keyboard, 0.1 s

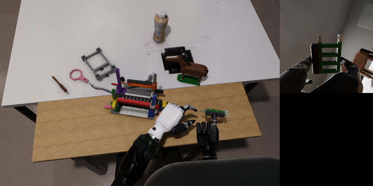R 275 738 284, 5 -60 80, 28 78 57, 54, tips -1 81 174, -2 150 179, -14 100 120, -32 100 120, -50 102 118. L 197 726 269, 95 29 13, 8 -63 77, 31, tips -1 98 165, -5 145 174, 7 102 116, 26 106 115, 44 111 111. Camera 872, 0 90 45, 100 0 0

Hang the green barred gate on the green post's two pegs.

R> x44 L> d4 r1 e1 x2
